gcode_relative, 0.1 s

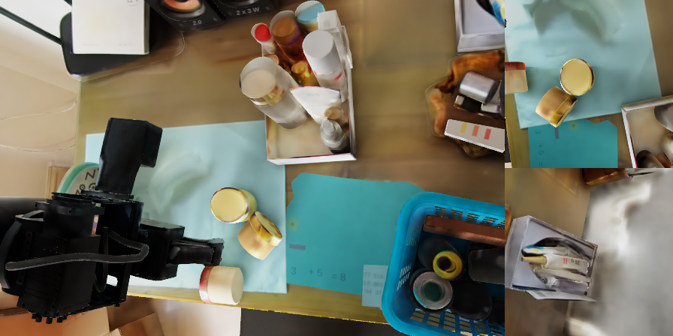R 468 -331 163, 80 23 -56, 28 -96 0, 107. L 247 87 194, 0 0 -100, -14 -99 0, 93. Camera 290 -186 691, 10 35 -93, 4 -94 -35

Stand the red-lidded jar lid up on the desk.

T2 G91 G1 X-2.3 Y2.4 Z-3.9 A-0.4 B-1.6 C-3.0 S91.9
